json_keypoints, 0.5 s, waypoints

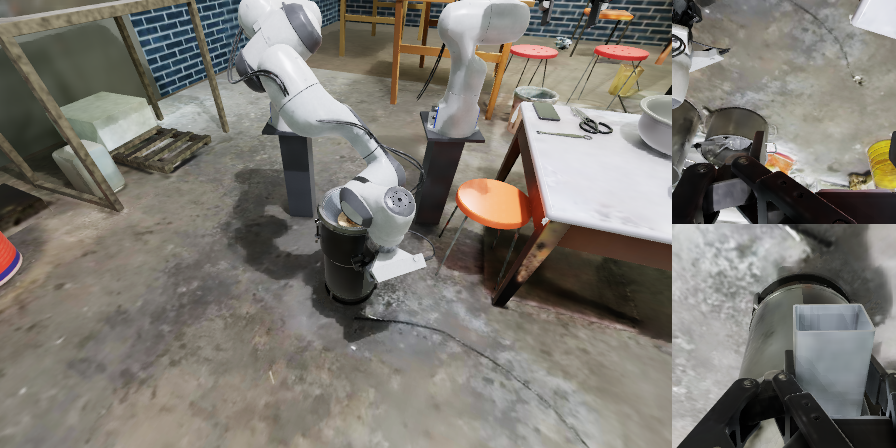R 509 15 269, -25 -11 -96, 43 -90 0, 50. L 345 364 864, 47 -2 -88, -2 100 -3, 87. Camera 1082 -33 984, -72 -7 -69, -9 100 0
{"right": {"points": [539.3, 28.7, 384.0, 494.1, 46.7, 268.9, 524.2, -16.7, 268.6]}, "left": {"points": [289.1, 365.9, 969.7, 344.1, 417.6, 862.1, 346.6, 310.5, 865.3]}}

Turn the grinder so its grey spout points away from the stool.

{"right": {"points": [554.9, -15.9, 381.4, 512.3, 0.6, 265.2, 535.6, -64.9, 268.1]}}
